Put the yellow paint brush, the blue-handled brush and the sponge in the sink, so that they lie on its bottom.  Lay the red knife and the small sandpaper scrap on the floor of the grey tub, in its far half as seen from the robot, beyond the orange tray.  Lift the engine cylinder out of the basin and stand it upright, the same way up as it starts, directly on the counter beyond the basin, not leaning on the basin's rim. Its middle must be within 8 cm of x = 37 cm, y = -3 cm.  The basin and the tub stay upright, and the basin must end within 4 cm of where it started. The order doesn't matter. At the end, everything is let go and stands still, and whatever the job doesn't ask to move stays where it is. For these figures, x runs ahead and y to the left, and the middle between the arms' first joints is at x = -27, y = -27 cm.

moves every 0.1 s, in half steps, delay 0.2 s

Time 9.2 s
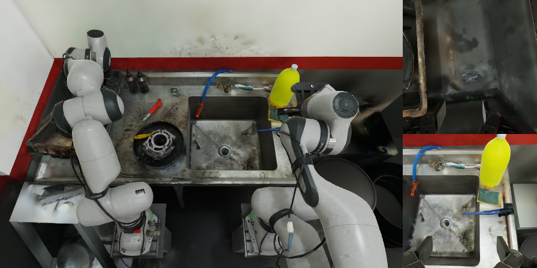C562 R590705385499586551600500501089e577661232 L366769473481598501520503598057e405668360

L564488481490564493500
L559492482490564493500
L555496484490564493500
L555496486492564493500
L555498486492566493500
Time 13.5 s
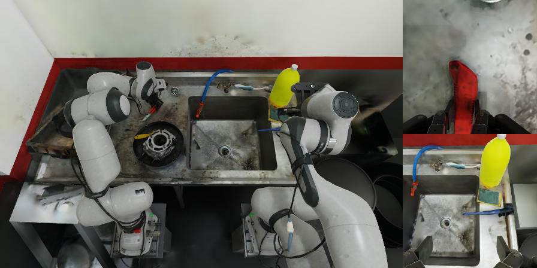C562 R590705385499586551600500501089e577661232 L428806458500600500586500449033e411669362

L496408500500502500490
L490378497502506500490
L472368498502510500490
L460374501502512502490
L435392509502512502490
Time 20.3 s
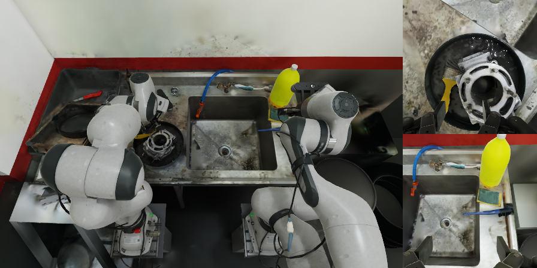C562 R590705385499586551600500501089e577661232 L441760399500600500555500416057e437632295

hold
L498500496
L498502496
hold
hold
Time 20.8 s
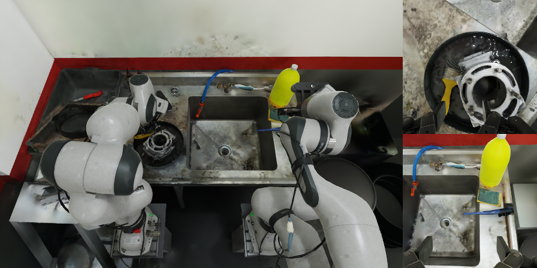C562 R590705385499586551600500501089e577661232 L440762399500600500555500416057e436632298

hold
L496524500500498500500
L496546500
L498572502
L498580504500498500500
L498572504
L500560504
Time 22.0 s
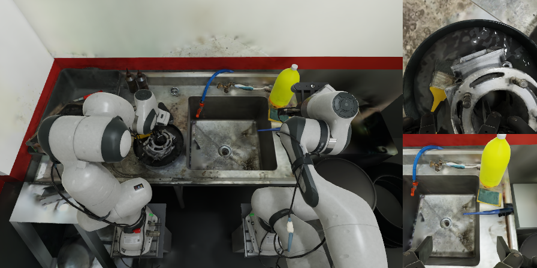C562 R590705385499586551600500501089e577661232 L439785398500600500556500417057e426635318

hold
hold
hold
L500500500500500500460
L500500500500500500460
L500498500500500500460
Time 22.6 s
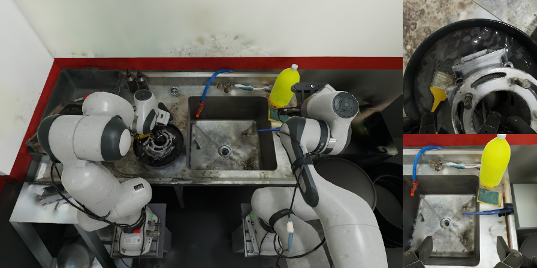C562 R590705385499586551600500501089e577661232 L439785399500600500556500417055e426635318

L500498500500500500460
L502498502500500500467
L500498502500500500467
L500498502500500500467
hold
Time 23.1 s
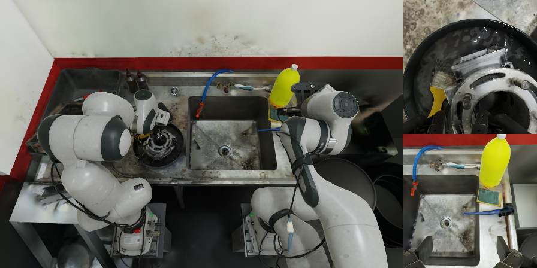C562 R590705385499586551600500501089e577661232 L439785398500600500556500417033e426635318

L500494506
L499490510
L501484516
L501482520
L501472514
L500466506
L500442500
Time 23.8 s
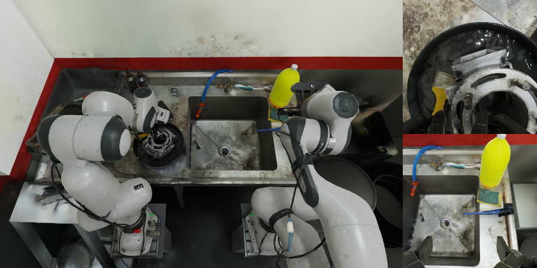C562 R590705385499586551600500501089e577661232 L439783401500600500556500417033e426634317

L502426502
L502412526500504500490
L503410548500506500490
L498434588500512498490
L496456610500516500490
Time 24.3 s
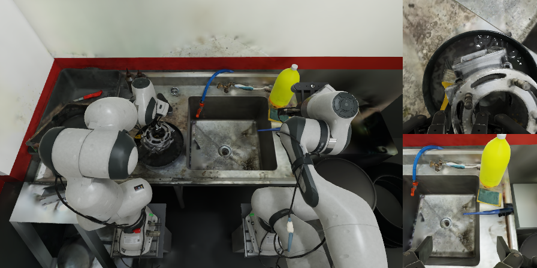C562 R590705385499586551600500501089e577661232 L439768403500600500555500416033e431633309

L497482624498518500490
L497486626498518500490
L497484622500520502490
L497488618500522502490
L499502618500520502490
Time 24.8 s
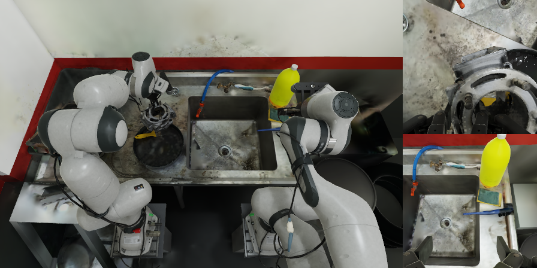C562 R590705385499586551600500501089e577661232 L439762431501600500540500408033e421639327

L497512620498520500490
L498532610500518502490
L497544596500516502490
L500556558500512502490
L500558532498508500490
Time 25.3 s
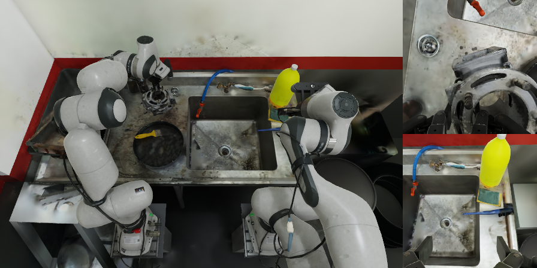C562 R590705385499586551600500501089e577661232 L439769460500600500522500402033e414654351

L497538512
L497522508
L502504506
L502500502
L502500502
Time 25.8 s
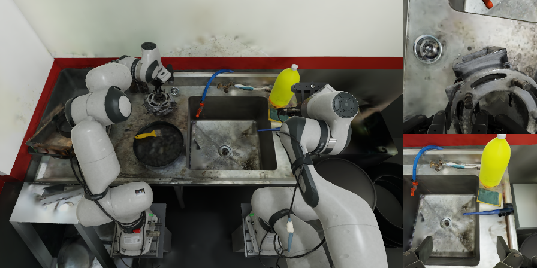C562 R590705385499586551600500501089e577661232 L438783466500600499516499401033e414665360

L498502504
L498502504
L500508502
L500508502
L498508502
L498506502
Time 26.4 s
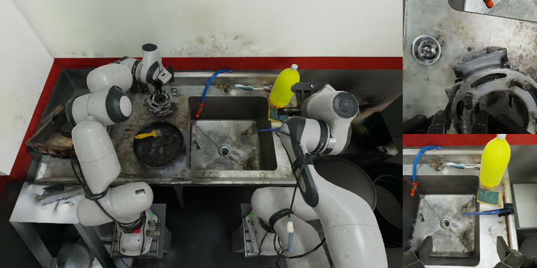C562 R590705385499586551600500501089e577661232 L439785466500600499516499401033e414666361

L498506502
L498506502
L498506502
L498506502
L498506500
L500504500
L500504500
R503520508500500500460 L500504500500500500528
R505538518500500500460 L500502500500500500528
R511578537493480485460 L500502500500500500528
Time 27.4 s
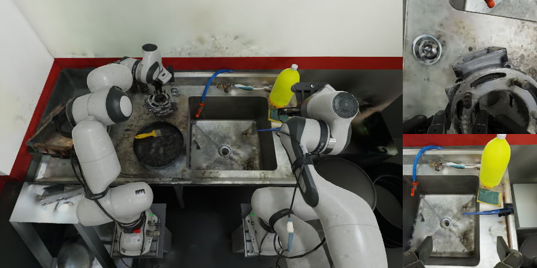C562 R590705385499586551600500501088e577660234 L439785466500600500517500401033e414666361

R514602549488462473469 L502498500500500500519
R512608553482454469479 L502474498500500500509
R512596551482448469488 L502452498
R515582541480446468500 L500408494
R515578541478446470500 L500382494
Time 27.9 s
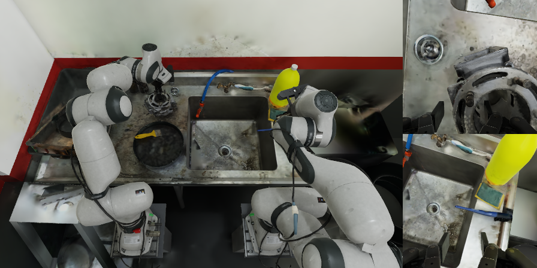C562 R592727394503591541594483531047e581646250 L438783467500600500517500401061e414665360

R511576539478446472500 L497366492500486500500
R511576541476446474500 L495368490502470500500
R513576539476444478500 L481376483506460500500
R511576539476444478500 L466378475506454498500
R513580541475444482500 L442390464508448499500
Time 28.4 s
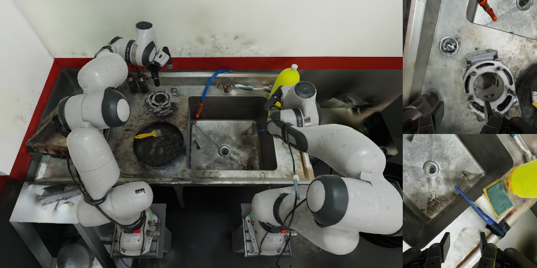C562 R595749403511596524558474577046e584634281 L437752466499600503532503405061e416653350

R513584541473442482500 L431400457508446499500
R515594547471442486500 L416426446508442497500
R512600551471444488500 L406442441510438495500
R510600549478460492500 L394466438512438495500
R511592545486476497500 L394478436512438495500
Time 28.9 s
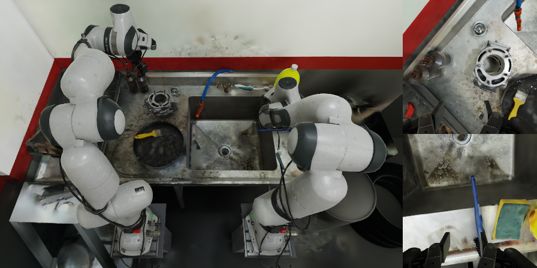C562 R598772413519598507505492600046e578634315 L418725457497599510575509434061e418640331

R504564522496488500500 L392492436513440493500
R503544508 L390498438513442491500
R498516500 L390504436513444491500
R498506500 L392506436511448491500
L392508438511454491500
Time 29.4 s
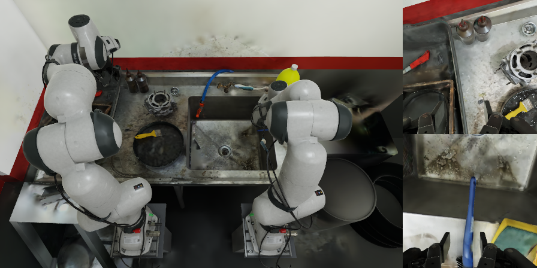C562 R600790420521598502488500599046e572642337 L388721441494598519599508488061e420634314

L392510438511458491500
L406520447508472495500
L421526454504484496500
L464534477502492496500
L490538493
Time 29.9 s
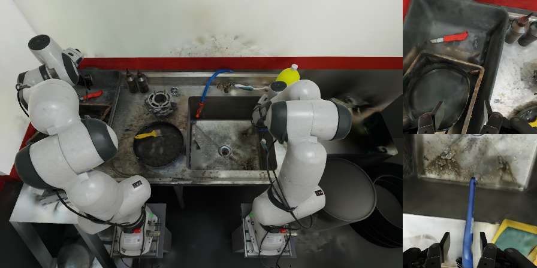C562 R600790420521598502488500599046e572643337 L359724425493597524597501525061e420632307

L510524505
L504506502
L500496498
L504498498
L504500498
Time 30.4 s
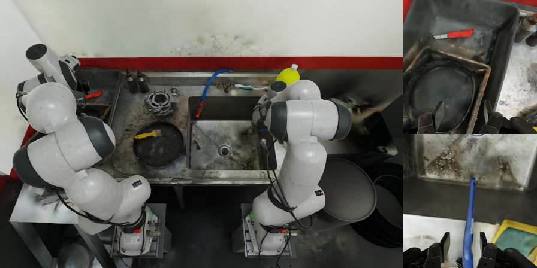C562 R600790420521598502488500599046e572643338 L356730424493597525596500527061e418633308

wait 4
R508522505500504500500
R515544509500508500500
R517562511
R513560509
R508542503
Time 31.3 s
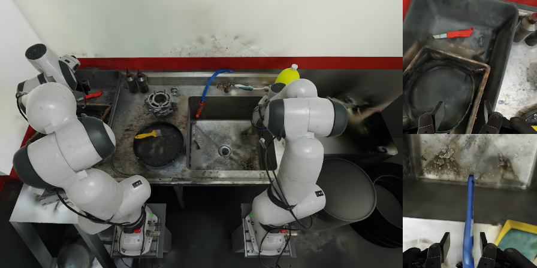C562 R602796420521598501492500600046e571646342 L356729424493597525596500527061e418632308

R508528503
R502512502
hold
hold
hold
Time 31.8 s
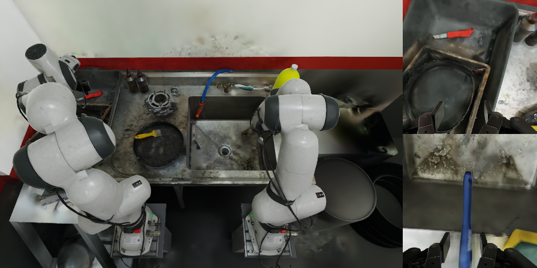C562 R604805421521598501492500600046e571651350 L356729424493597525596500527061e418632308

hold
R500496500500500500460
R500496500500500500460
R500498498498500500460
R500500498498500500467
R500498500500500500476
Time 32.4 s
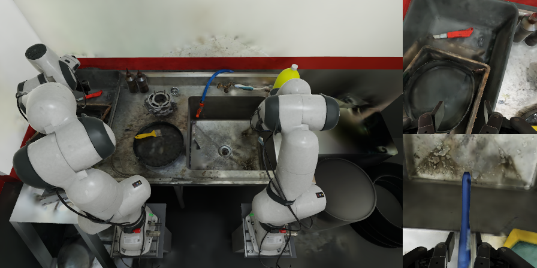C562 R604805421521598501492500600029e571651349 L356729424493597525596500527061e418632308

R500498502500500500483
R500474500500500500484
R500450500500500500484
R484406497500518502490
R468382494500534504490
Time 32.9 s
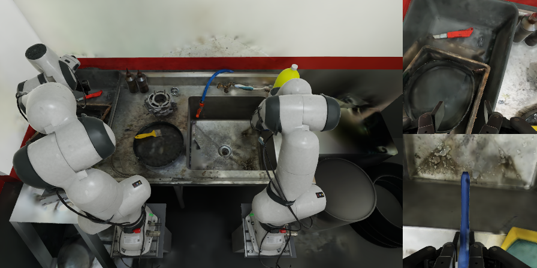C562 R604802422521598501492500600016e571650347 L356729424493597525596500527061e418632308

R418410496500550504490
R384452498500562504490
R370506501500566502490
R381518503500568502490
R420554502498568502490
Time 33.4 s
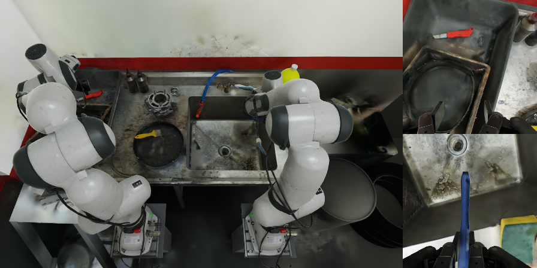C562 R584782421516599495534499594016e569641334 L356729424493597525596500527061e418632308

R440588502496566500490
R474622504496566498490
R489630507496568498490
R500632506496562498490
R501636508496554498490
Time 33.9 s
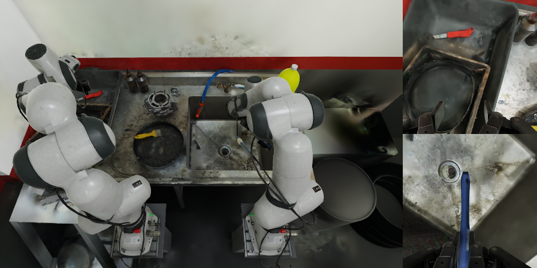C562 R567802420509598484584501555016e559652348 L356729424493597525596500527061e418632308

R495640508498532498490
R496640506498512500490
R498638506
R499638508
R499636508
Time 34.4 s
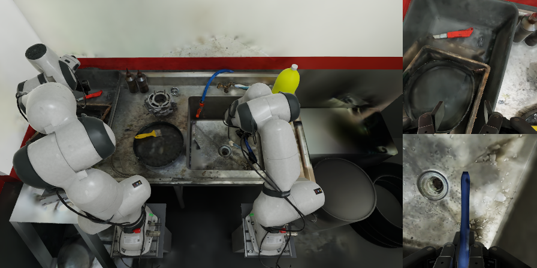C562 R567838420505598479597500525016e555678366 L356729424493597525596500527061e418632308

R498632506
R498602506
R497578508
R497546508
R498534504
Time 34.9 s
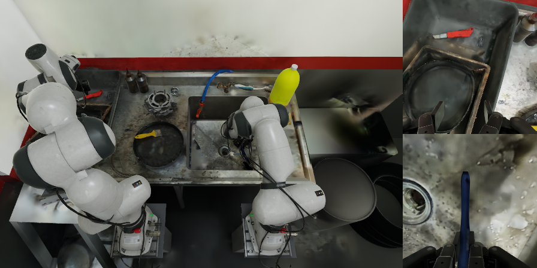C562 R568870420505598479597500525016e557705375 L356729424493597525596500527061e418632308

R500518500
R500506502
hold
hold
hold
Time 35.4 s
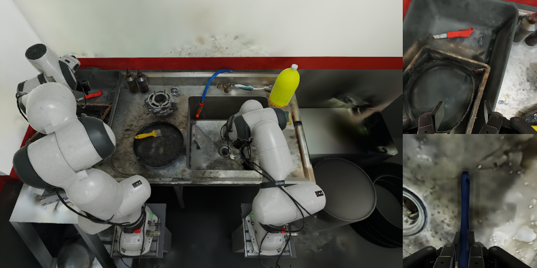C562 R567876421505598479597501525016e557711376 L356729424493597525596500527061e418632308

hold
R500498500500500500540
R500496500500500500540
R498474500500500500540
R500452498500500500540
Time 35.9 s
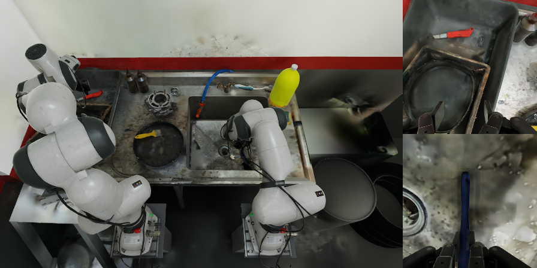C562 R567876421505598479597501525021e558709375 L356729424493597525596500527061e418632308

R500408496502512500540
R500380496504522500540
R500362494506532502537
R498364494506540502528
R501368492506546504519
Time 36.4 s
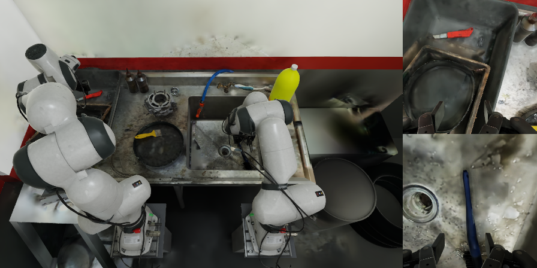C562 R567856422502598481599501513065e559692372 L356729424493597525596500527061e418632308

R500368494506550506511
R503366492503556508500
R505368492501558508500
R510370495501560510500
R516370495499562510500
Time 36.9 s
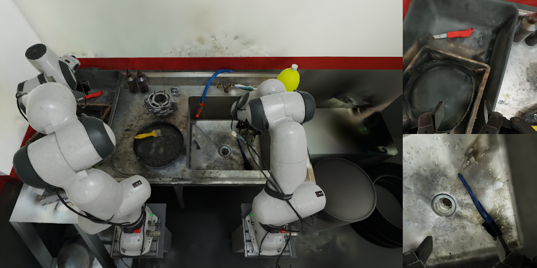C562 R568820422489599488594506466089e563663359 L356729424493597525596500527061e418632308

R532374494497562512500
R544378495495562514500
R577408496493562516500
R601432495491560515500
R620472501491556517500
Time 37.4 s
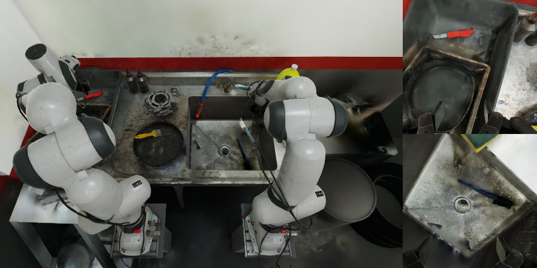C562 R577787422474597497558513419089e572644340 L356729424493597525596500527061e418632308

R620492511491554517500
R622506529489550517500
R621506543487546515500
R609500570489540515500
R602504582489536515500
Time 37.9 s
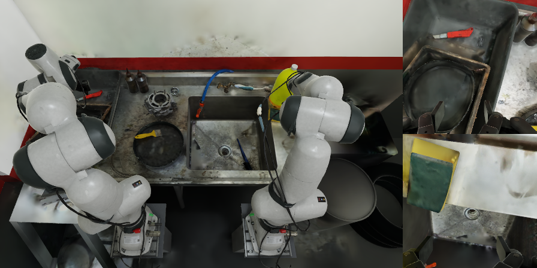C562 R609781424461592505508509401089e583646342 L356729424493597525596500527061e418632308

R579530576491526511500
R560554560493516508500
R524556532498508504500
R505542514
R496516504
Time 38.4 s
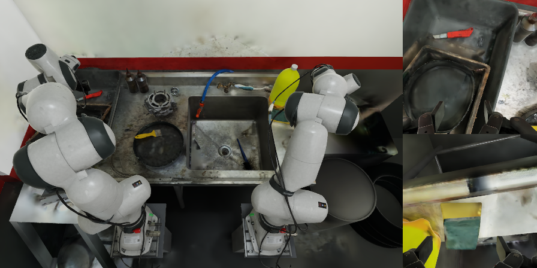C562 R631789439454589508482499402089e594663358 L356729424493597525596500527061e418632308

R500504504
hold
hold
R498500504
R498500504
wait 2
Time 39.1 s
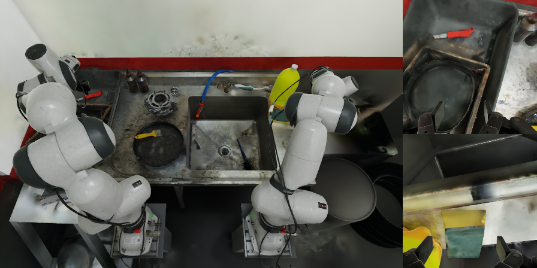C562 R631792440454588508481499402089e595667360 L356729424493597525596500527061e418632308

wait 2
R490522503500502500500
R479542507500506500500
R471560508
R473556508
R481538507
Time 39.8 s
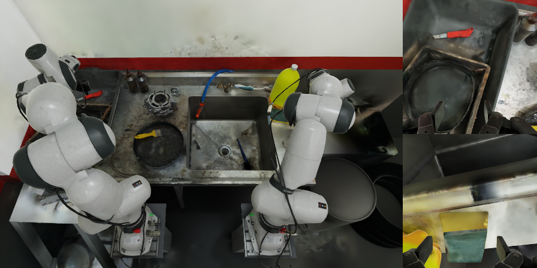C562 R628798441454588509479500402089e595668361 L356729424493597525596500527061e418632308

R488526505
R496510504
R498502504
hold
hold
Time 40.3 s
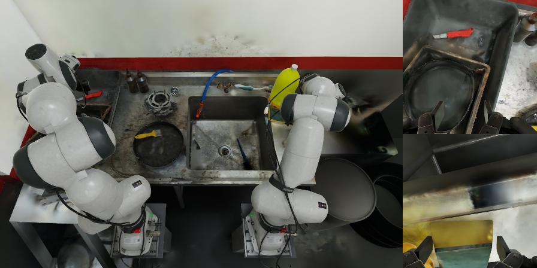C562 R624806442454588510479500402089e594672364 L356729424493597525596500527061e418632308

hold
R500500500500502500460
R500498500500502500460
R500498500500500500460
R500498498500500500460
R500500498500500500460
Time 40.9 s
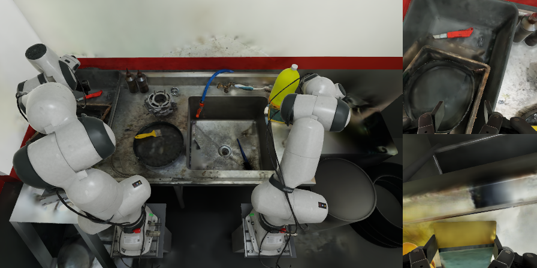C562 R624805442454588510478500402074e594672364 L356729424493597525596500527061e418632308

R500498498500500500460
R500476498500500500460
R498454496
R474430470500492496490
R450422444502484494490
